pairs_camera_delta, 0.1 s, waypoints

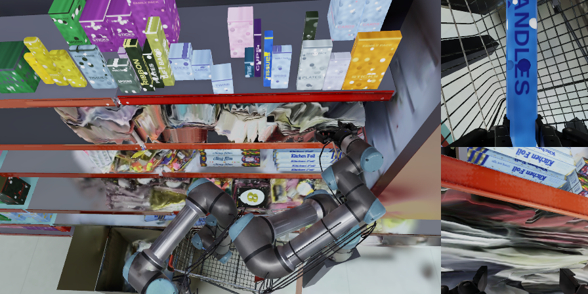R 434 -85 1320, -18 -42 89, -96 29 -6, 88. L 27 641 1946, 23 80 56, 55 -58 60, 32. Camera 1556, -10 -50 -86

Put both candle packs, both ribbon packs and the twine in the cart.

L: position x=+7 y=+51 z=+57 rotation rx=+1.4 ry=+0.9 rz=+9.1 grip=-31
